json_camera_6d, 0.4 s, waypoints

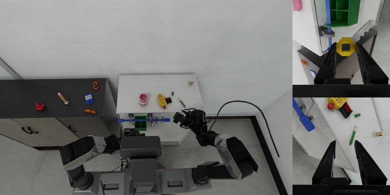R 209 98 942, -30 -36 88, 47 -86 -19, 36. L -86 209 944, 14 -16 98, 2 99 16, 33. Camera 958, 1 -52 -86
{"right": {"position": [0.209, 0.098, 0.942], "rotation": [-0.831, -0.357, -0.426, 0.469, -0.861, -0.194], "gripper": 0.036}, "left": {"position": [-0.086, 0.209, 0.944], "rotation": [0.989, 0.003, -0.145, 0.021, 0.987, 0.159], "gripper": 0.033}}

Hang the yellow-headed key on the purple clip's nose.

{"right": {"position": [0.209, 0.098, 0.942], "rotation": [-0.831, -0.357, -0.426, 0.470, -0.861, -0.194], "gripper": 0.037}, "left": {"position": [-0.016, 0.226, 1.008], "rotation": [0.921, 0.387, 0.051, -0.386, 0.885, 0.261], "gripper": 0.000}}
